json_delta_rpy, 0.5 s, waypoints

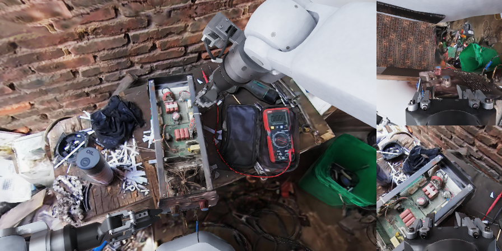R 473 -164 257, 31 27 -91, 66 -75 0, 42. L 240 18 190, 2 -96 -30, -17 29 -94, 45. Camera 171 -37 772, 41 -13 -90, -31 -95 0

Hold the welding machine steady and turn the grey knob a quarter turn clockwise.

{"right": {"position": {"x": -2.6, "y": 2.5, "z": -3.3}, "rotation": {"roll": -0.1, "pitch": -0.1, "yaw": 0.5}, "grip": 0.28}, "left": {"position": {"x": -2.7, "y": -14.5, "z": -5.7}, "rotation": {"roll": 0.2, "pitch": 0.0, "yaw": 0.0}}}
